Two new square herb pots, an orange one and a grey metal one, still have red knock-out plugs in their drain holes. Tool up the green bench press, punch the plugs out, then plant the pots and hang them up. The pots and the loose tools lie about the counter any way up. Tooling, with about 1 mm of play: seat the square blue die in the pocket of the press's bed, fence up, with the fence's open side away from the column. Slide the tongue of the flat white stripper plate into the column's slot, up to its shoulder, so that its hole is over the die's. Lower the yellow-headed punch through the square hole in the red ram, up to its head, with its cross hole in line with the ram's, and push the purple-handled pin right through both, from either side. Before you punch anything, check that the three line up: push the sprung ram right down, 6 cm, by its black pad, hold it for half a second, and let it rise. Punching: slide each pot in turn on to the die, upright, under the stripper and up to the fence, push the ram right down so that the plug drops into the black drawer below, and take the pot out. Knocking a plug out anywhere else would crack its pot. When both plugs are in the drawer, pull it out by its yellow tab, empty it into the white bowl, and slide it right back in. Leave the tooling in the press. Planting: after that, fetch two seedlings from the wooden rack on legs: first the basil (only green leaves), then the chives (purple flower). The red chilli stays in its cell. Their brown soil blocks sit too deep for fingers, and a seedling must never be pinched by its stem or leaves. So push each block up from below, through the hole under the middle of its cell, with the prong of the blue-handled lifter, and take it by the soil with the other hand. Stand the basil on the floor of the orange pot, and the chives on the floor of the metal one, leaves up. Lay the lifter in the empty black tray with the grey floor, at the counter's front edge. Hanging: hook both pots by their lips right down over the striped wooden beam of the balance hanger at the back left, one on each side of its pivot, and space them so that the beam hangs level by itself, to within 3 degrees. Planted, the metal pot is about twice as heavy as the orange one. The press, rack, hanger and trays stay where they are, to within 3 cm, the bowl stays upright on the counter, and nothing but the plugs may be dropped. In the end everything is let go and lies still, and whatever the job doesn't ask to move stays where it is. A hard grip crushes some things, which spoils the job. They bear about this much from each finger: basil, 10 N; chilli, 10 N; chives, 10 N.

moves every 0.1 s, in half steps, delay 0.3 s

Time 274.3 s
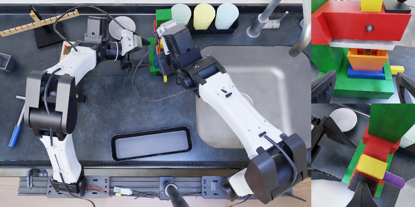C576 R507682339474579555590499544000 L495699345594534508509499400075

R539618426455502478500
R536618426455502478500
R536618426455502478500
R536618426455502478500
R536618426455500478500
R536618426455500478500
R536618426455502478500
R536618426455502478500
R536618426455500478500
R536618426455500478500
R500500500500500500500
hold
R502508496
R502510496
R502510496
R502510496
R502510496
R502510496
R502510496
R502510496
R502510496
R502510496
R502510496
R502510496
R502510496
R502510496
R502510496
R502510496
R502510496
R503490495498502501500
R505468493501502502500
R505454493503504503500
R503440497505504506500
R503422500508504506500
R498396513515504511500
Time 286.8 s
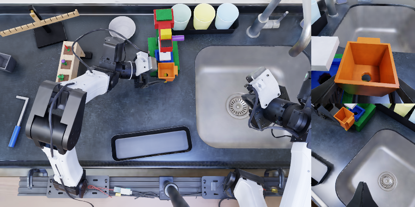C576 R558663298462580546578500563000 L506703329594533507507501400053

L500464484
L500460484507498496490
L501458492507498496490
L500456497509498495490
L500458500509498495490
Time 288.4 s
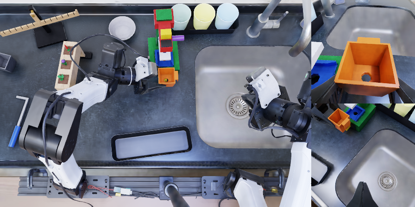C576 R558663298462580546578500563000 L506700324594533508508499400053

hold
hold
L473490500497490503490
L445478500494478502490
L439474500494476502490
L428462502493472501490
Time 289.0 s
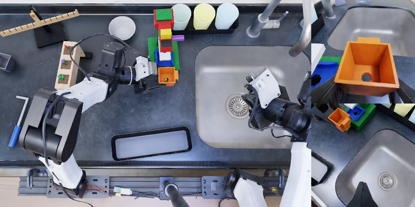C576 R558663298462580546578500563000 L506700324594533508509500400053

L422464499491472502490
L417470490487470503490
L413468488486470502490
L415470484486470502490
L416472483483470502490
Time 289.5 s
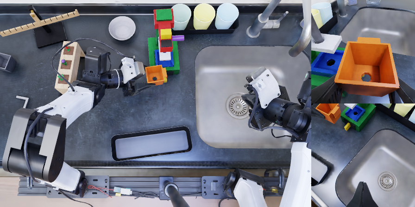C576 R558663298462580546578500563000 L495693323592534521523499403053

L416472483484470500490
L416472483484470500490
L418476481484472500490
L409458484486470499490
L400440486490466498490
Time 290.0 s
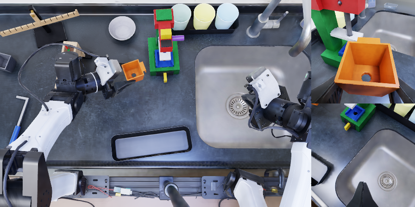C576 R558663298462580546578500563000 L479683322586534539542499409053

L394430481493464498490
L392420480496466495490
L392418480496466495490
L394422478496468495490
L395422477496468495490
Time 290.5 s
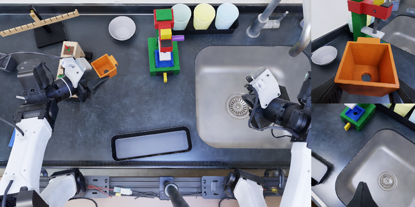C576 R558663298462580546578500563000 L458672321573534559563499422053

L397422476496468495490
L411430480498472494490
L425440483499476496490
L433448487500480494490
L454458490500488494490
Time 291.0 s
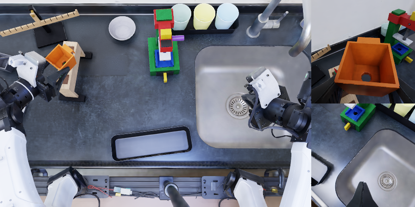C576 R558663298462580546578500563000 L433658319552534578583500445053

L446466496500486497490
L437474504500482497490
L430480505499480496490
L434510515502482499490
L439534527505484503490
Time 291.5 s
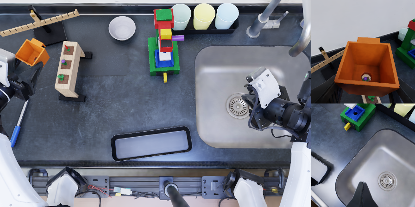C576 R558663298462580546578500563000 L419649318538533586591502459053

L447546530505488506490
L448568532504488505490
L451570535504490505490
L460560530504490505490
L459562533504490505490
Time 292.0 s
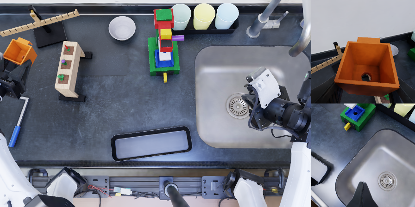C576 R558663298462580546578500563000 L411654320531533589594502467053

L459564533505490506490
L462558530505492503490
L464566529503492503490
L464564531504492505490
L470556529504494505490
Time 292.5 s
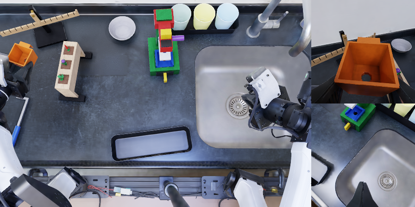C576 R558663298462580546578500563000 L405668325526532591596503472053

L470564529504494505490
L468568530505494503490
L471560528504494505490
L471568528503492503490
L470566529504492505490
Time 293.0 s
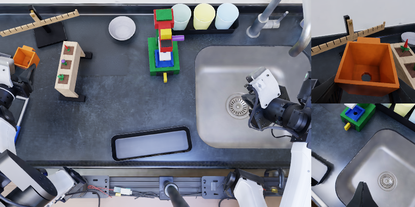C576 R558663298462580546578500563000 L400681328523532592597502475053

L471564528504494505490
L476574521501494502490
L482568519501494502490
L485564516500496500490
L491560511
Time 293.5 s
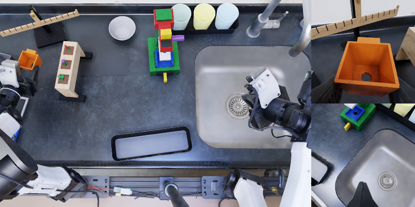C576 R558663298462580546578500563000 L396695332520533592598501479053

L492550507500498500490
L494540505
L497538503
L498534501
L500536500
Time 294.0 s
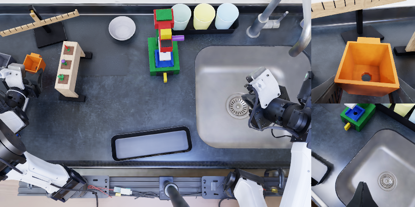C576 R558663298462580546578500563000 L394706334519533592598500480053

L501530502
L500530503
L501532502496500498490
L500536500
L500534500
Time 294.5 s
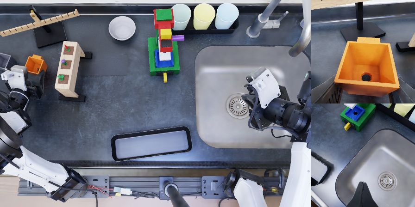C576 R558663298462580546578500563000 L394709334519533593598501480053

L500528500
L500522500
L498518501
L500520500
L500520500
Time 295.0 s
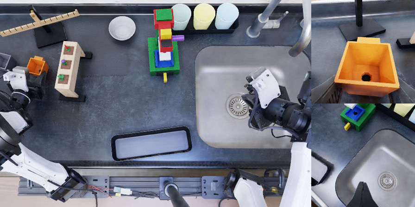C576 R558663298462580546578500563000 L394712334519533592598500480053

L500520500
L500518500
L498510501
hold
hold
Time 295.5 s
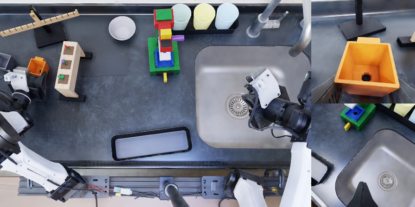C576 R558663298462580546578500563000 L394713334519534592598499480053

hold
L498502501500500500526
L498500501500500500526
L498500501500500500523
hold
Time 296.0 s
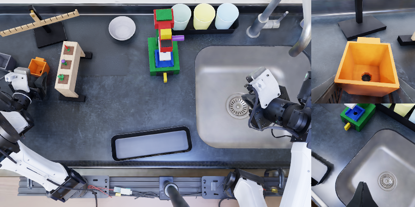C576 R558663298462580546578500563000 L394714334519534592598499480054

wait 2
L504486486499502498500
L506474471497506497500
L506456458495504494500
L508438448493504492500
L511416451495502491500
L520408456492504488500
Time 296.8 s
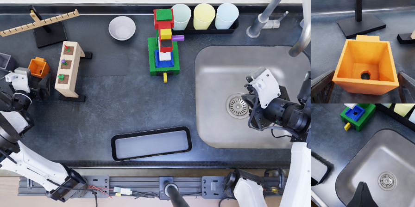C576 R558663298462580546578500563000 L394714333519535592598499480078

L534404466490500485500
L536400474487494485500
L537390481488492486500
L537388484487490488500
L548400485487486488492
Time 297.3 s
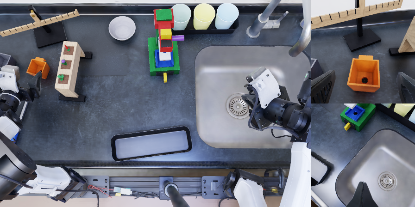C576 R558663298462580546578500563000 L395693328517536592598501481078

L555416484485482489492
L571462478481478487490
L576496474478476487494
L569520472478476487500
L569534469478474487494
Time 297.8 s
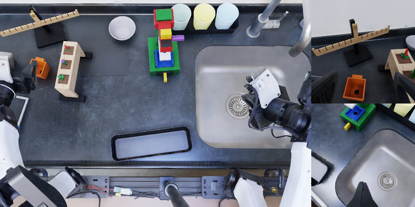C576 R558663298462580546578500563000 L403673328513537592599502485069

L569534469480474489494
L564522473483476493500
L561512473488476495494
L559512473488474495494
L549516474488474495500
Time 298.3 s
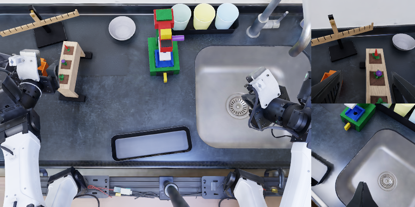C576 R558663298462580546578500563000 L422673327510545589599499489060

L544504478490474495493
L541492483493472495494
L541480486499474496500
L545476488499474496494
L545474490499474496494
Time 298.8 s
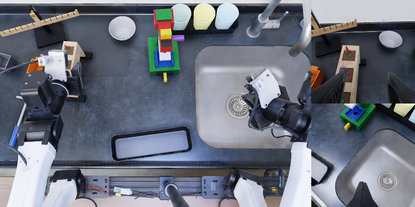C576 R558663298462580546578500563000 L438674325506549587600499494050

L546482492496474495500
L547492491495474497493
L549498489492474497494
L553494488493476498500
L528490492496476498500
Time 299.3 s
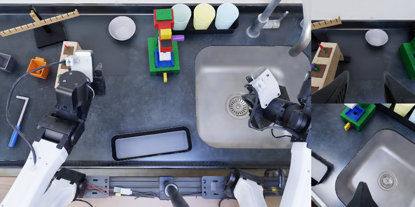C576 R558663298462580546578500563000 L455672324503552585600498497041

L526490491496478498500
L532492488494478500500
L556494488493482498500
L539494490494482500500
L533494490494482500500
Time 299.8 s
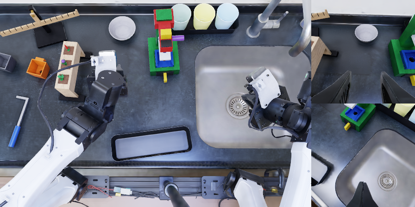C576 R558663298462580546578500563000 L469673323500556583600498501037

L536494490496482501500
L556490488496484501500
L539494490496484501500
L533502492497484500500
L536510495497484500500
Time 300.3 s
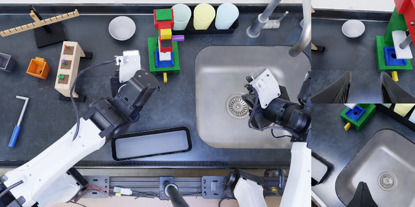C576 R558663298462580546578500563000 L484673322499560580600498503037

L553514497497488500500
L548534501500490497500
L534550502505488496500
L525562507508488493500
L515550508509488492500
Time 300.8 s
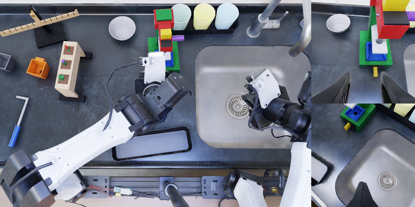C576 R558663298462580546578500563000 L501676321500563578600496504037

L510558505506490495500
L508560503506490495500
L511574504504490499500
L506562500503492500500
L498556501503492503500
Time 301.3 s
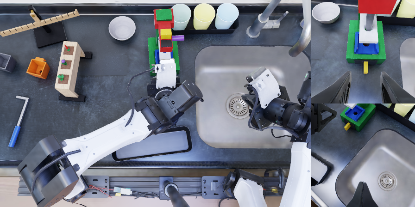C576 R558663298462580546578500563000 L507688321500562578600493505037

L493546504504492502500
L491548502503492503500
L487548501500492506500
L487540501500494506500
L486526499503494503500
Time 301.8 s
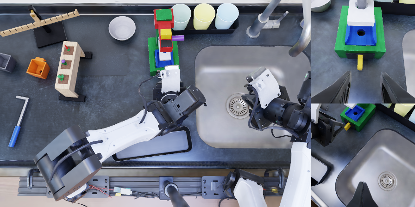C576 R558663298462580546578500563000 L510699321500563577600494505037

L483522502501494504500
L480522504500494506500
L480524507500494506500
L477524510500494506500
L475524511500494506500
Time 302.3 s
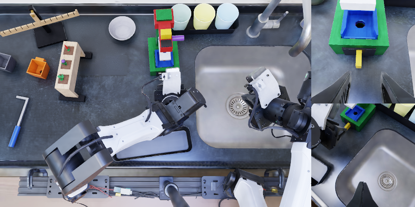C576 R558663298462580546578500563000 L510704322499564577600495506037

L475524511498494507500
L474522507499494508500
L474518507498494507500
L476510505500496506500
L476508505500496506500
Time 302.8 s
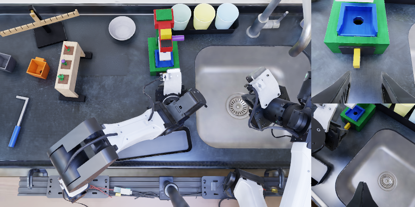C576 R558663298462580546578500563000 L511707322498564577600496506037

L476510505500496506500
L474510504498494507500
L477508501498496507500
L484506500500496506500
L487506498
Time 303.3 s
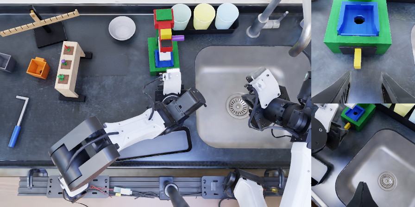C576 R558663298462580546578500563000 L510708323498564577600496506037

L490504498
L490502498
L493502498
L493502498
L496502498
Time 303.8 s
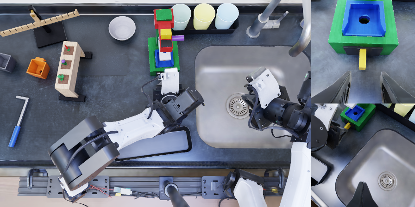C576 R558663298462580546578500563000 L509708323496564576600497507037

L497502497
hold
hold
hold
hold
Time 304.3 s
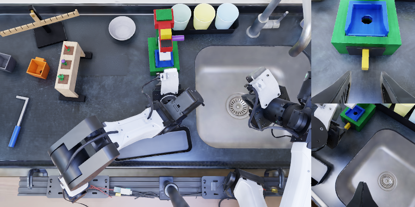C576 R558663298462580546578500563000 L508709323494564576600499508037

L508504512502502496500
L512506526505504493500
L510512536506504495500
L511512543506504495500
L513512539505504493500
L515512535503504495500
L516508531502506493500
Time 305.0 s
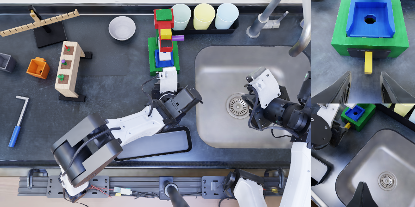C576 R558663298462580546578500563000 L506711326493564576600501509037

L518504527502506493500
L522496523504506489500
L527490519504506489500
L529488518504506489500
L529488515504506489500
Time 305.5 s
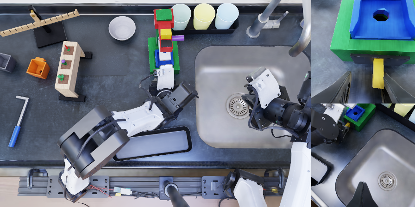C576 R558663298462580546578500563000 L503716329489564576599505511037

L529486515504506489500
L529484515504506489500
L526484515504506489500
L520488511502504490500
L512492508502502493463
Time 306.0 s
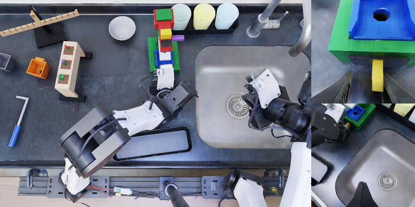C576 R558663298462580546578500563000 L504717330490564576599504510037

L505496503500502497463
L503498500500500500485
L503498500500500500491
L503498500500500500491
L501498502500500500491
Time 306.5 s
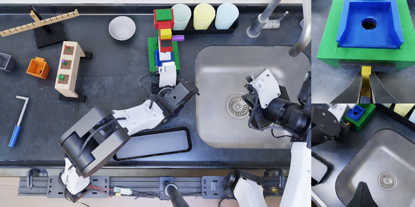C576 R558663298462580546578500563000 L506715331494564577600500508010

L502494493503498497491
L502488487503498495491
L494484478503496497491
L484482469504492499491
L483484456503492500491
L484484445501494502491
L483486438503494503491
L480486438503494503491
L480486438503494503491
L480486438501494504491
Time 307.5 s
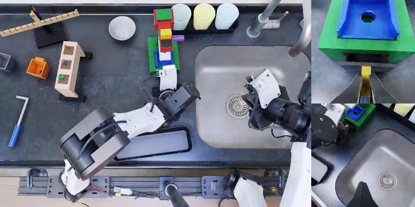C576 R558663298462580546578500563000 L507715328494564577600498509010

L482490439501496504491
L484492442
L483492453
L486494456500498503491
L487494458
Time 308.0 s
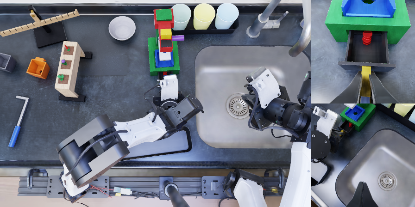C576 R558663298462580546578500563000 L508715320494564577600498509010

L489494457
L489494457497502503491
L490492458
L493488458
L493486458
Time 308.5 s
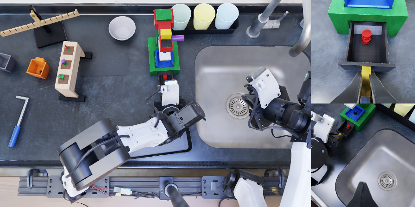C576 R558663298463580546578500563000 L509716316493563577599499510010

L494488463
L492488470
L492488472
L492486475
L492488475
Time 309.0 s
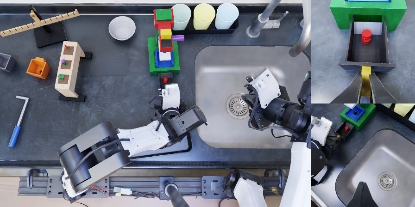C576 R558663298463580546578500563000 L509716313493563577599500510010

L492488475
L490488479
L486490493
L487494501
L490498504
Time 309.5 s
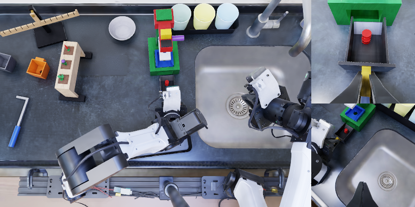C576 R558663298463580546578500563000 L510715310495565576600499507010

L493498504
L494498505
L497496505
L497496505
L497496505
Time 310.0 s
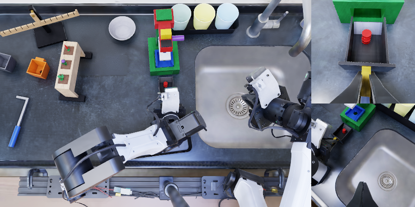C576 R558663298463580546578500563000 L509714309494565576600499508010

L497496505
L497496505
L498498504
hold
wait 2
L493488495500502503491
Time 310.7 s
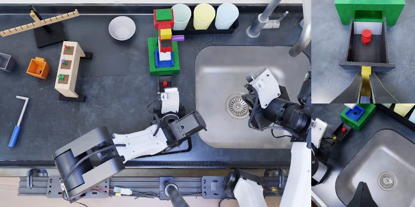C576 R558663298463580546578500563000 L508714310493564576600500509010

L487478488498502507491
L473466484495500507491
L460464484495500507491
L447464485492502507491
L434470485488506508491
L428472494487508506491
L429472498485508505491
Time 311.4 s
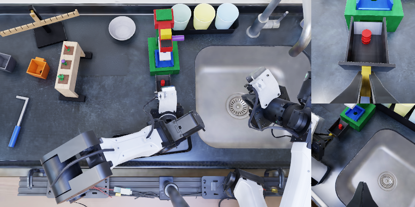C576 R558663298463580546578500563000 L505708308494564577600499509010

L445474519489510499491
L461476537492510494491
L482490531492512494491
L494488539495512491491
L501478550497512487491
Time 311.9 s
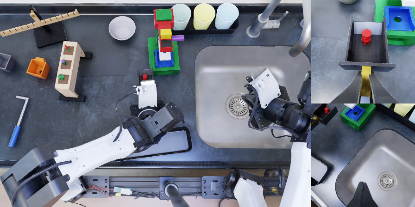C576 R558663298463580546578500563000 L490698311492564576599499512010

L502472557500512484491
L495476571498506483491
L502484578497504481491
L515486569497504481491
L519504574491502484491
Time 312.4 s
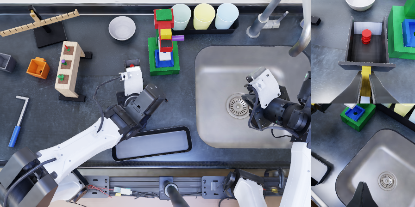C576 R558663298463580546578500563000 L480696319490567574599499515010

L519524576481500487491
L519528589480496486491
L515528593480492483491
L519524568484496482491
L523524557487498482491
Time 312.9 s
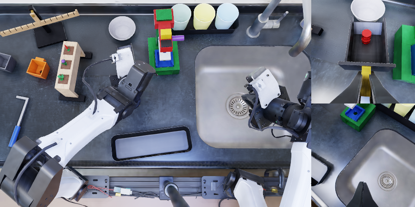C576 R558663298463580546578500563000 L475695332487570571597494523010

L522522550488500484491
L523520554491500484491
L522520550493500485491
L522520534494502487491
L523520530495502488491
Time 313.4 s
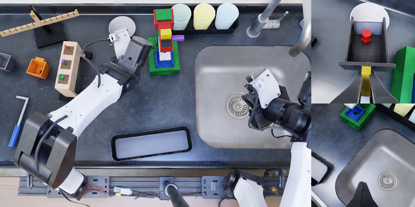C576 R558663298463580546578500563000 L474696345486573566595491530010

L522520528496502490491
L523520533498502489491
L519518534498502489491
L521516530498504489491
L522520528499504490491
